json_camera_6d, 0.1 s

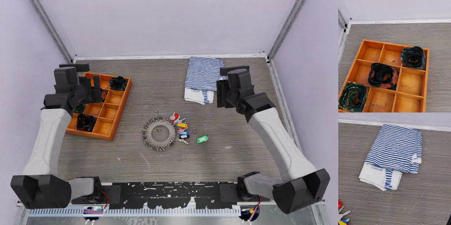R 220 -48 855, -6 -29 95, 99 -10 3, 45. L -317 -65 874, 0 -33 94, 100 -2 0, 74. Camera 946, -3 -49 -87
{"right": {"position": [0.220, -0.048, 0.855], "rotation": [-0.088, -0.950, -0.299, 0.994, -0.102, 0.033], "gripper": 0.045}, "left": {"position": [-0.317, -0.065, 0.874], "rotation": [-0.017, -0.945, -0.328, 1.000, -0.017, -0.002], "gripper": 0.074}}

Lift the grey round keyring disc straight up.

{"right": {"position": [0.191, -0.010, 0.869], "rotation": [-0.067, -0.977, -0.200, 0.998, -0.069, 0.003], "gripper": 0.046}, "left": {"position": [-0.317, -0.065, 0.874], "rotation": [-0.017, -0.945, -0.327, 1.000, -0.017, -0.002], "gripper": 0.074}}
